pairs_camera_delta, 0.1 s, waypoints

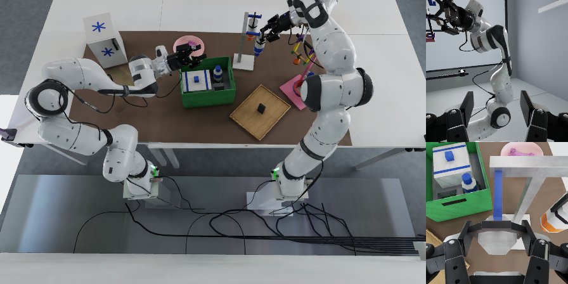R 249 -543 1173, -73 17 67, 12 -92 37, 62. L -48 -404 1031, 93 -21 -31, -37 -29 -88, 61. Camera 1193, 1 -36 -93

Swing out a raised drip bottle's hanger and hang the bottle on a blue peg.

R: position x=-27 y=-5 z=+3 rotation rx=-0.2 ry=-0.3 rz=-0.3 grip=-40 | L: position x=-1 y=+0 z=+0 rotation rx=+0.2 ry=+0.4 rz=+0.0
